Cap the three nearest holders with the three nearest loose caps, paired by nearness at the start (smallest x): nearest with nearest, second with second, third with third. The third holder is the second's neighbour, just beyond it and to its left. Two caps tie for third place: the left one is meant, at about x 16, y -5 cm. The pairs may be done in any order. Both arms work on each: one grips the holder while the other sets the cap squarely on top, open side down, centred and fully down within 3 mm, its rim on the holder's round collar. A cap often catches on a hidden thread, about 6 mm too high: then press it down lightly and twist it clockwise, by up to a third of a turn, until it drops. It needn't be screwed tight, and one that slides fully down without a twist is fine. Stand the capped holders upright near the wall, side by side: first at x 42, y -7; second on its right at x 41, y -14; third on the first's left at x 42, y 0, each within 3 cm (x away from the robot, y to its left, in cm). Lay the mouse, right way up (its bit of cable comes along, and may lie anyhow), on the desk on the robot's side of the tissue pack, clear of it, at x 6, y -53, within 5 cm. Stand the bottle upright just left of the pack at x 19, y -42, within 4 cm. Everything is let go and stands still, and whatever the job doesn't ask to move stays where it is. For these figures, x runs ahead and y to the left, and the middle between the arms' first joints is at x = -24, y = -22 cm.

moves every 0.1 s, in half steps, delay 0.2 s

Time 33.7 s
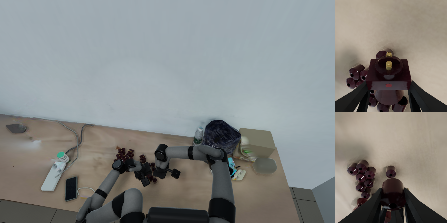C548 R493769361501600501464501407028e556677340 L472789367537593495415531458047e412734294

L510500496477480475490
L508500496477480477490e496492502
L510500494477478477490e496492500
L508500496475478477490
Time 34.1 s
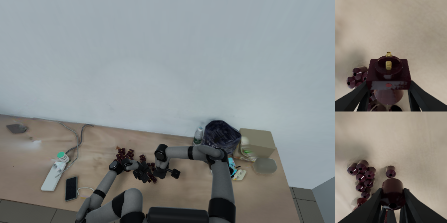C548 R493769361501600501464501407028e556677340 L474788366554583487430536439047e412734294

L506500498475478477490
L508502494475480477490
R498500500 L510500494477480477490
R496500500 L510500494477478477490
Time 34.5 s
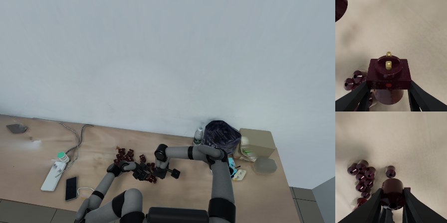C548 R493769361501600501464501407028e556677340 L475787365567572483444535425047e411733293

R492500498500498500490 L510500494475478477490
R490500498500496498490 L508502496475478477490
R486500501 L506500498477478477490
R484500499500494498490 L510500496477478475490
